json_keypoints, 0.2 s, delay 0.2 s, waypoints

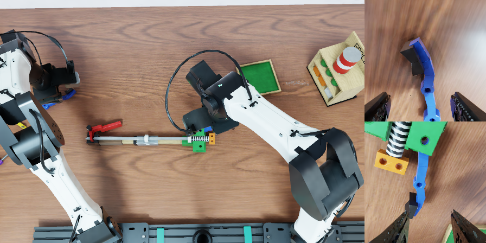R 313 -41 97, 14 -4 -99, 92 38 12, 37. L 424 453 48, 7 -4 -100, -95 -30 -6, 51. Camera 22 31 905, 33 3 -94, 0 -100 -4
{"right": {"points": [295.8, -36.3, 215.7, 286.8, -51.7, 93.6, 339.2, -29.8, 100.4]}, "left": {"points": [415.0, 458.1, 167.5, 389.9, 442.8, 45.8, 457.6, 463.8, 50.0]}}

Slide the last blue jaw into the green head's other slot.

{"right": {"points": [296.1, -36.4, 215.2, 286.5, -52.0, 93.1, 339.8, -29.9, 99.9]}, "left": {"points": [414.0, 457.0, 140.0, 385.6, 439.7, 19.2, 454.1, 461.2, 21.4]}}
